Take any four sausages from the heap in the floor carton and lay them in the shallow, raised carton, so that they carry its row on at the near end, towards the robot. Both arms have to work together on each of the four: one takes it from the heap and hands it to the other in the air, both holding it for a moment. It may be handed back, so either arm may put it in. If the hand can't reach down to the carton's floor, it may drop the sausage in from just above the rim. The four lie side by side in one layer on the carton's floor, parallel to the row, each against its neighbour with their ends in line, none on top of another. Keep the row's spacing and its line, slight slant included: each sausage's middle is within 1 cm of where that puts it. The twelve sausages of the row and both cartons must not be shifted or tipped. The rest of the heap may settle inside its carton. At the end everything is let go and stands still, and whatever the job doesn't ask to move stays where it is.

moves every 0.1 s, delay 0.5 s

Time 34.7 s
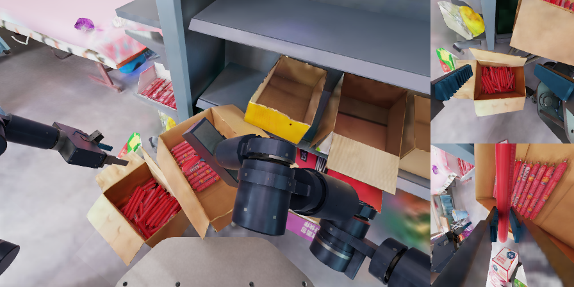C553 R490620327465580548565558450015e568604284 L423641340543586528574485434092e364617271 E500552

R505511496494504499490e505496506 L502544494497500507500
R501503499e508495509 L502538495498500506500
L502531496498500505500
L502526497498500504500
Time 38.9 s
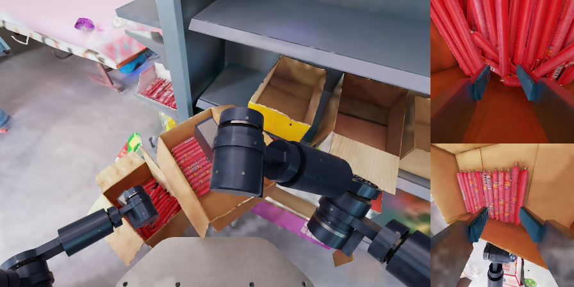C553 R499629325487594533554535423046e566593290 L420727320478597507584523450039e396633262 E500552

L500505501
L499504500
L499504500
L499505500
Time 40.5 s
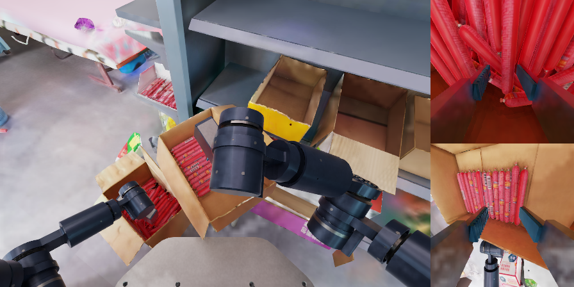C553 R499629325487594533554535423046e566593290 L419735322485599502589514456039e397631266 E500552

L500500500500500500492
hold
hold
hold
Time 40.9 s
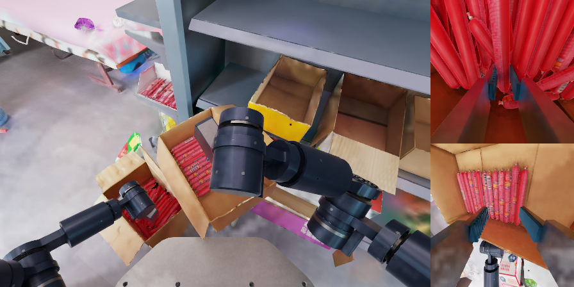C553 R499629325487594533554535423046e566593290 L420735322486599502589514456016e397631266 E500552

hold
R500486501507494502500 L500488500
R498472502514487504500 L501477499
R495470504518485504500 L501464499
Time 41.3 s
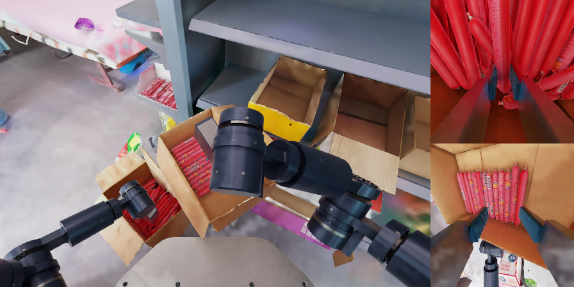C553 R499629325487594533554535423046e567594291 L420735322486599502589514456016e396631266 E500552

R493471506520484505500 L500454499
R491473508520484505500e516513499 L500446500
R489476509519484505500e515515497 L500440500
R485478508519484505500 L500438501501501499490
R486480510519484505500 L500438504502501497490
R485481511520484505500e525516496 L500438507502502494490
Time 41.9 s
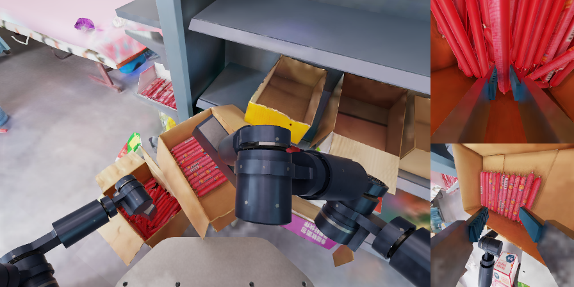C553 R497616326472582550565555448046e572595292 L420720322486599502589514456016e393631265 E500552

R484482511520484505500e525519493 L501438509503503492490
R482484510519484505500 L501438513505504489490
R482485511519484505500 L501439515506505486490
R483487511518485505500 L502439516507505485490
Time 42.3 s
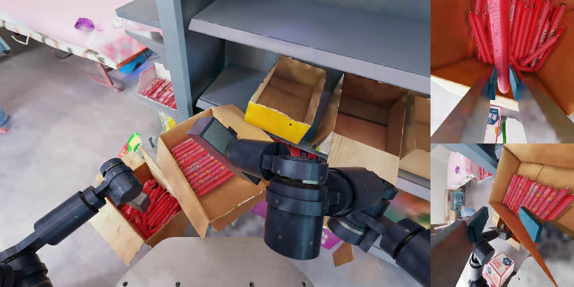C553 R491607330455565561570568478046e580599292 L420697322487599503589513456016e390631265 E500552

R484487511517486505500e522509494 L504439517508505484490
R491493507510492502500e510508494 L513441516508506483490
R498499501 L521442515508507482490
L532446513508507481490
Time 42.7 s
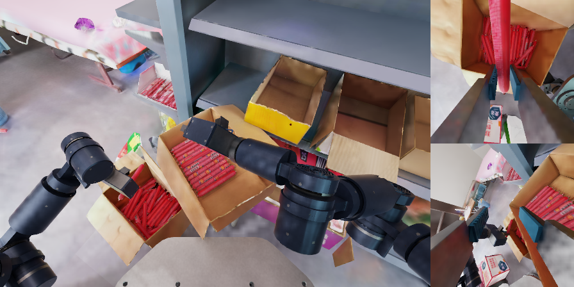C553 R484599334435542564565574517046e591605291 L421671327502600508587503451016e387627270 E500552

L540450511508507481490e503490513
L546456508508507482490e505494509
L548461507508506482490
L547466505507506484490
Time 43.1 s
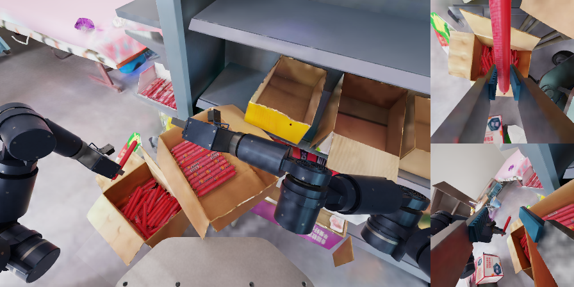C553 R479596337424527559557571540046e599607290 L424646333526595518582488444016e385623276 E500552

L543470504507506486490
L537474504506505487490
L532477503504504488490
L526482502503503491490
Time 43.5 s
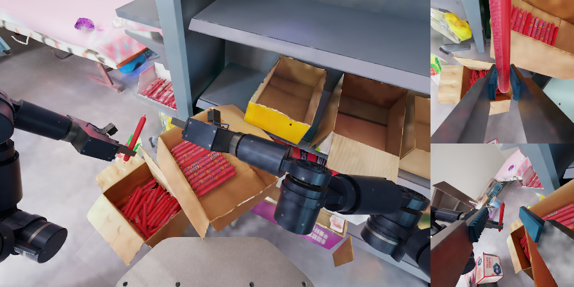C553 R479596337424527559557571540046e599607290 L441626338553581524570474434016e388619282 E500552

L521485502503502493490
Re498504497 L511492501502501496490
Re498504497 L503498500
hold
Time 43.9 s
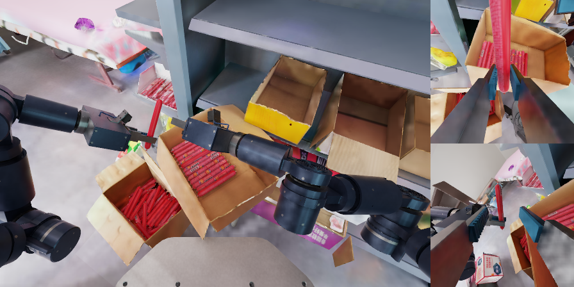C553 R479596337424527559557571540046e599607290 L459614339570566526558467426016e396619282 E500552

hold
hold
R489502508502496495500
R477503515504492490500
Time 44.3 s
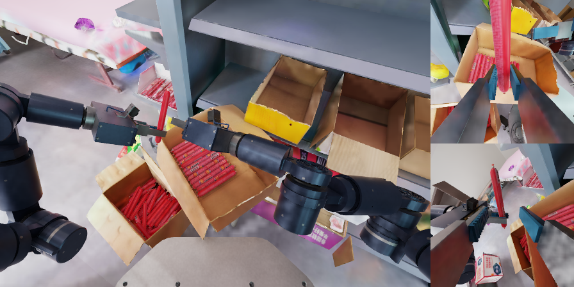C553 R479595337424527559557571541046e599607290 L465609340576559526554465423016e399620282 E500552

R474503517504493491500
R475505516504494493500e479489506
R480506512502497496500e478502497
R483505508
R491504503500499500462
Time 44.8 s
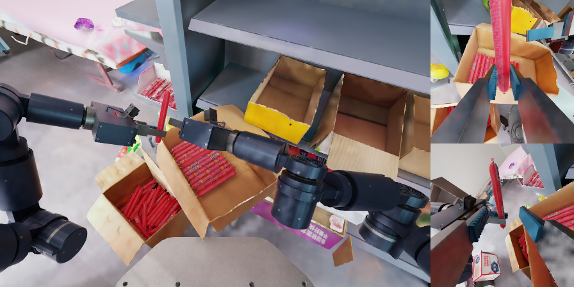C553 R476597339423530557559568544046e597605291 L465609340576559526554465423016e399620282 E500552

R498501500500499500462
R500500500500500500479
R500500500500500500493
R499500500500500500494
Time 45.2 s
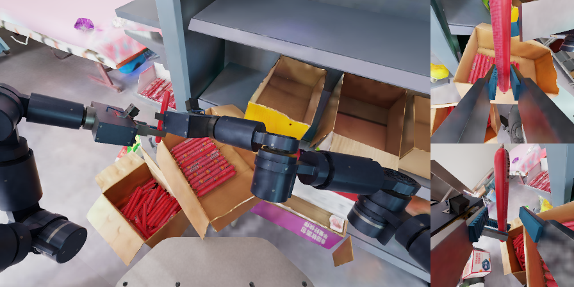C553 R466599346423535553562560550046e590599295 L465609340576559526554465423016e399620282 E500552

R500500500500500500494
hold
hold
hold
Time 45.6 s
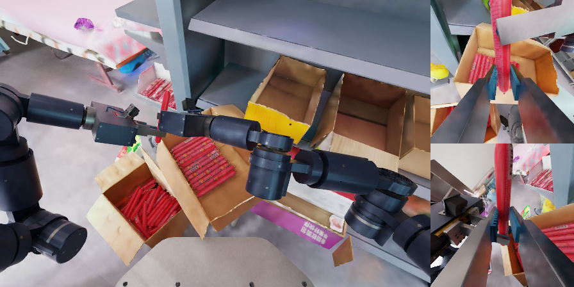C553 R465599346422535553561560551015e589599295 L465609340576559526554465423016e399620282 E500552

hold
L500500500500500500521
L500500500500500500521
L500500500500500500510
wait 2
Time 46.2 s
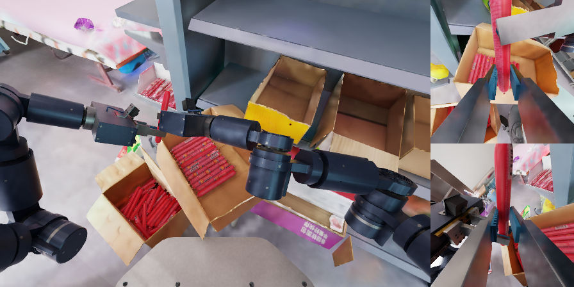C553 R465599346422535553561560551015e589599295 L465609340576559526554465423016e399620282 E500552

hold
L488493496
L476486493500500501500
R509505493493506498490e488513490 L461493491499499506500
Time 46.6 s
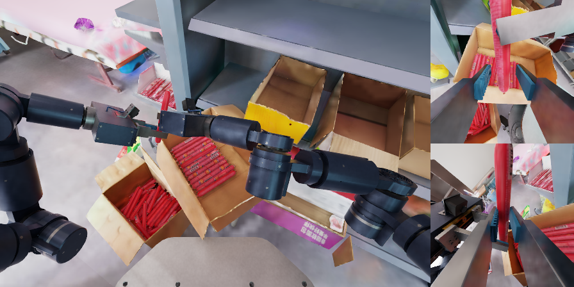C553 R465599346422535553561560551015e589599295 L465609340576559526554465423037e399619282 E500552

R519509486486513497490e480516486 L450503490498498509500
R521511480482515497490 L448523494496498514540
R523511481482516496490 L451540498495497517540
R524510481483516496490 L455548500495497518539
R524510481483516496490e475501490 L458552500495497518517
R523512482482516496490e474500490 L463555500495497517500e473507482
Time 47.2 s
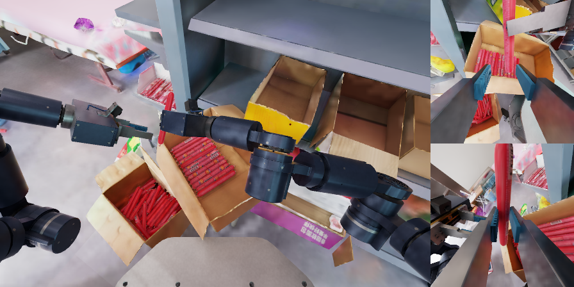C553 R467602346427540555566562542015e585602294 L452607338573563526556466424037e392619285 E500552

R522514481482516497490 L467558499495497516500e476508481
R522517482482515496490 L474561499496497515500
R521518483482515496490 L482563498497497513500
R520521484482516496490 L491564497497498511500
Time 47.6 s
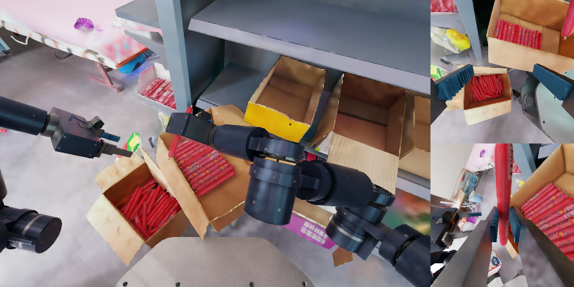C553 R477606338444559558576565508015e576603291 L433623337555580524565476428090e381619283 E500552

R519524485482516496490 L497564497497498509500
R518527486482516496490e496497500 L500559497498499508500
R518529487482516496490e500498502 L501553497498499507500
R518529489484514496490 L502546497498499505500
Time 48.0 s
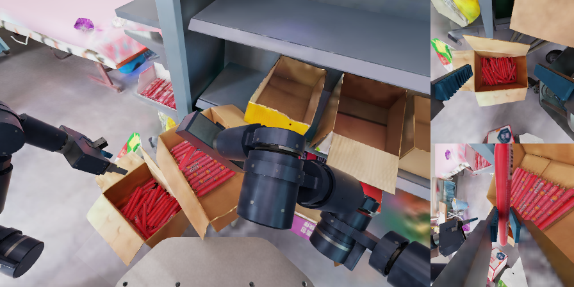C553 R488614330462578550576557468015e566602287 L420651337532593520573489432092e373623274 E500552

R516530490485514497490 L502540498498499505500
R512526491487512497490 L501532498499499504500
R510521493489510498490e506498506 L501526499500500503500
R505511496494505499490e508497507 L500514499
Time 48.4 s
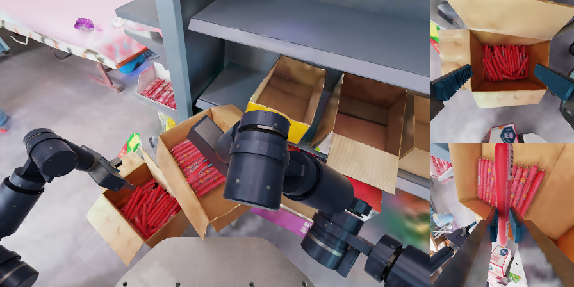C553 R496625324478591534567540437015e562602285 L418676336520597517575497434092e375628266 E500552

R503503500 L500504500
hold
hold
hold
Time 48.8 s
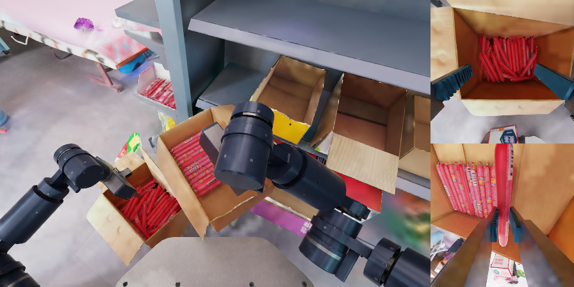C553 R501636320486597518555523419015e562603284 L419690335514598516576500435092e377631264 E500552

R501510499496500498490 L504513501499492501460
R502519499492501495490 L508527502498484502460
R502519499492501495490 L512538502497479502460
R502517498493501496490e500491506 L514544503497477502471
R502514498494501497490e502492507 L513545503497481502484
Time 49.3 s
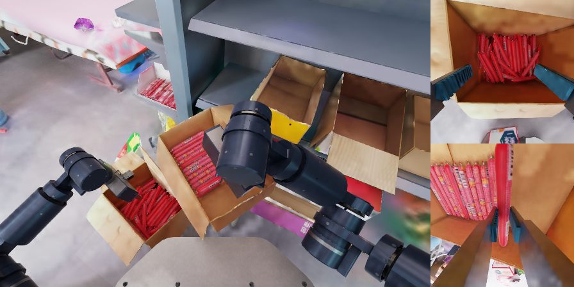C553 R502637320487598517554522419015e563602286 L419691335513598516576500435092e378631263 E500552

R503511500496500497490 L510545504498485501494
R501505500498500498514 L507538505499491500500
R500501501499500500511 L504533505500495500500
R496501505502500502521 L502526505
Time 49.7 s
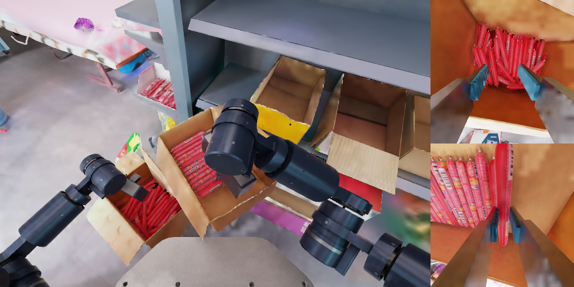C553 R503644319493599508554510417015e562600286 L422704336507599515590501456039e387633263 E500552

R494503510505500503517 L501521503
R494503510505499503507e509501505 L501511502
R495503509505499503500e509500506 L501503501
R498501506503500501500
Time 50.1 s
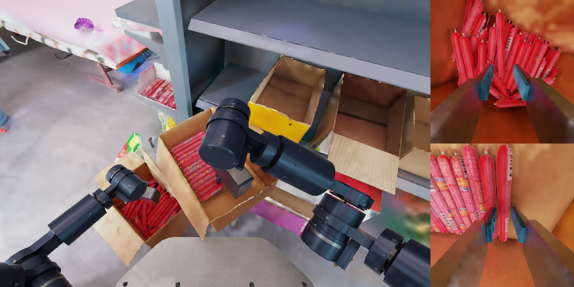C553 R504647319496600503554504416027e562598288 L426724337502599513597501475029e396633265 E500552

hold
R499489500501500500500
R497479500502500501500
R497470499508500502500
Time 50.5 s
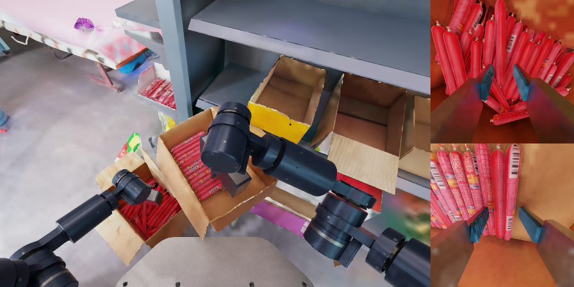C553 R501648323491599509555513417046e564598288 L426729338502599513597501475029e398633266 E500552

R498465498513500503500
R499470498514499503500
R500475498514499502500
R501487499508500501500
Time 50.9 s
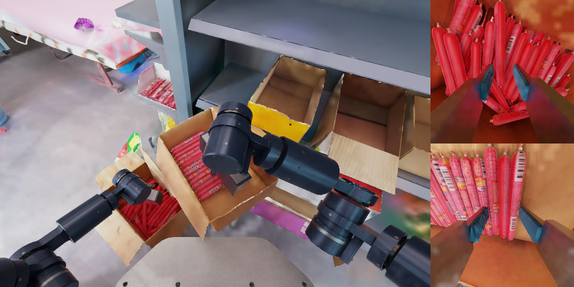C553 R501646324491599511555514417046e565598289 L426729338502599514597501475029e398632266 E500552

R501497499
R500501500
hold
hold
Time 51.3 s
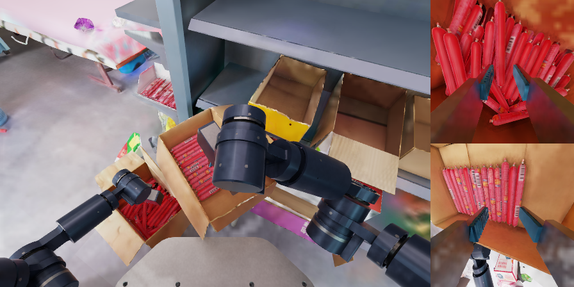C553 R500632323487595528554531422046e565597290 L427729338502599514597501475029e398632266 E500552

L500504501
L500508502
L500509502500501501500
L500509502
L501509502
L501509502
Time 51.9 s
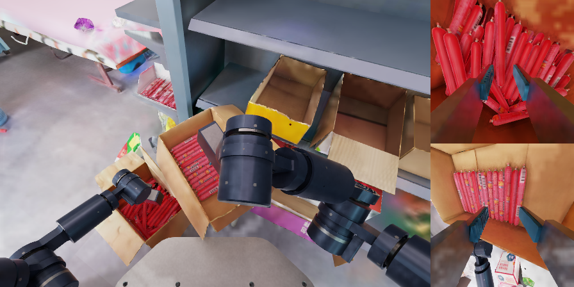C553 R500630322487594532554534423046e565598290 L426730338502599513597501475029e399632267 E500552

L501506502
L500504501
L500504500
L500504500
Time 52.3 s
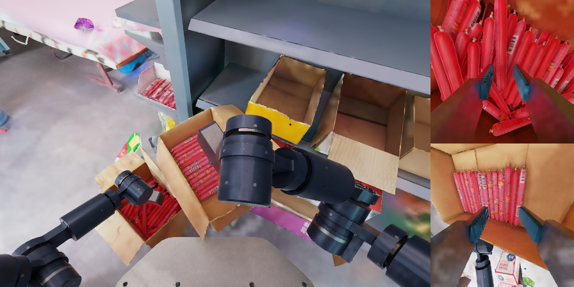C553 R500630322487594532554534423046e565598290 L426734339501599513597502475029e400631269 E500552

L500504501
L500505501
L500504501
L500504501
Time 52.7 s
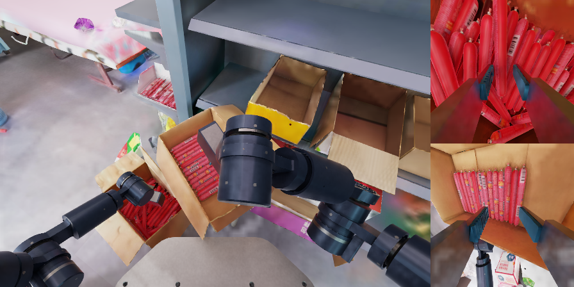C553 R500630322487594532554534423046e565598290 L426736339501599513597502475029e401630270 E500552

L500504501
L500504501
L500502500
hold
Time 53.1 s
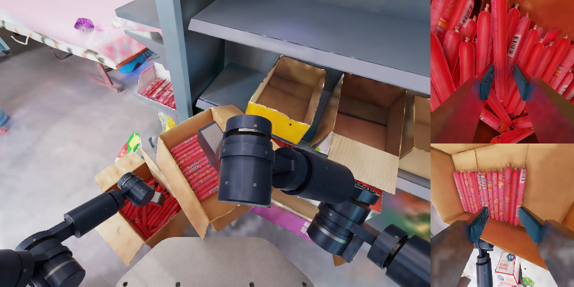C553 R500630322487594532554534423046e565598290 L427737340501599514597502475028e401630271 E500552

L500501500500500500480
L500501500500500500480
L500500500500500500493
L500500500500500500493
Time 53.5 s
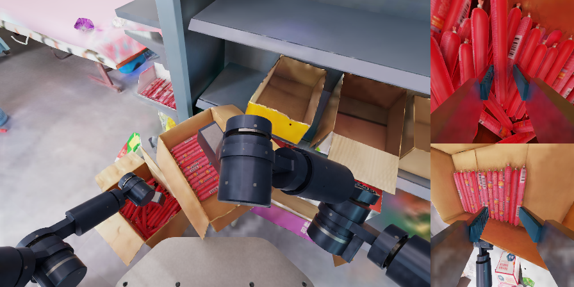C553 R500630322487594532554534423046e565598290 L426739341501599514597502475028e402629273 E500552

L500501500500500500493
hold
hold
hold
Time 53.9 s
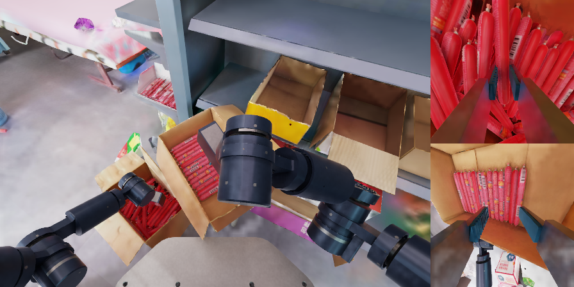C553 R500630322487594532554534423046e565598290 L426739341501599514597503475016e402629273 E500552

hold
hold
hold
R498486504507494502500 L500488499
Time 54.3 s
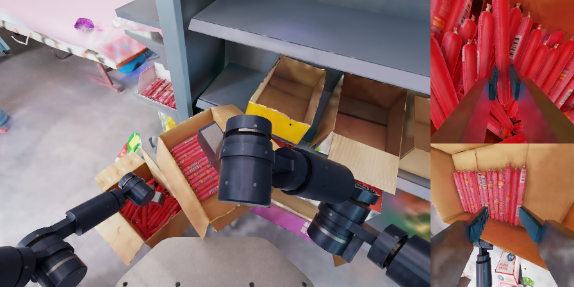C553 R501628321486594532554534423046e567596289 L427737340501599514597503475016e403628271 E500552

R496472507514488504500 L500475498
R493468510518485504500 L498462495
R490469512520484505500 L497453493
R489471513520484505500 L495445490
R488473514519484505500e517511500 L495439488
R487476514519484505500e518516497 L495438490500501499490
R486478513519484506500 L494437492501502498490
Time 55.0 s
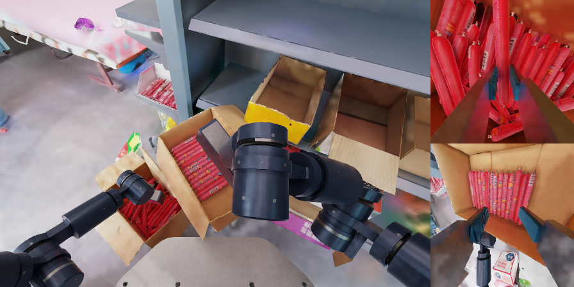C553 R499620324477586545563548439046e570597291 L428727339501599514597502475016e401630267 E500552

R485479514520484505500 L494437497503503496490
R485480515520484505500e527515496 L494437500504505494490
R484481514520484505500e527517493 L493436505505507492490
R484482514519485506500 L493436508506508490490e491492513
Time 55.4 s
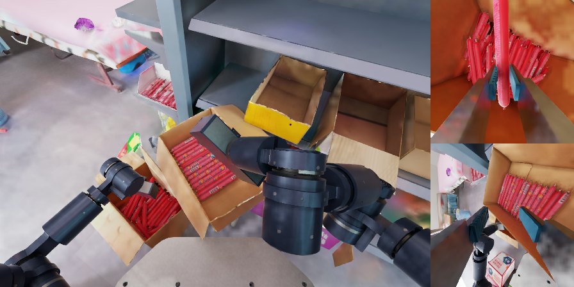C553 R494609329460570559569565469046e577598292 L426705336502599515597502475016e396632262 E500552

R485483513518485505500 L495436511508509488490e492490515
R486485513517486504500 L497436512508510487490
R493492508509492502500e511506496 L507436512509511486490
R499499502e500507495 L517437511510511485490
